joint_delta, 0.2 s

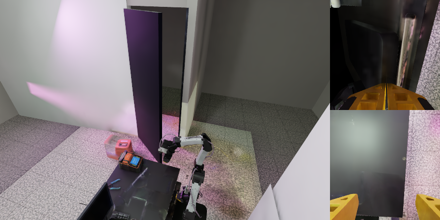R joints 13 79 66 -57 4 9, 301 -170 296, 35 3 -93, 6 -100 0, 57. L joints -90 135 36 10 -56 -3, 139 2 25, 84 -1 -55, -55 -6 -83, 0. Camera -4 747 1519, 26 -77 -58, -95 -32 0

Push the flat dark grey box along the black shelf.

R500500500500500500501 L580500472622518673500
